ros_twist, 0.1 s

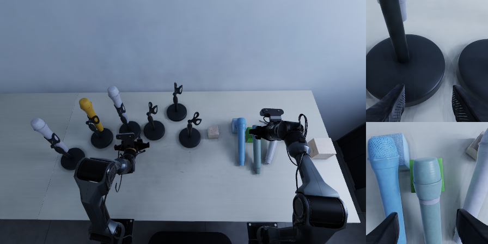R 391 -315 167, 38 3 -92, -4 -100 -5, 59. L 420 286 43, 83 10 -54, 11 -99 -2, 47. Camera 4 1 967, 48 4 -87, 2 -100 -3

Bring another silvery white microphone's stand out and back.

right_twist: {linear: {x: 0.000, y: 0.000, z: 0.000}, angular: {x: 0.00, y: 0.00, z: 0.00}}
right_gripper: {position: 0.060}
left_twist: {linear: {x: -0.002, y: 0.032, z: -0.002}, angular: {x: 0.00, y: 0.00, z: 0.00}}
left_gripper: {position: 0.048}
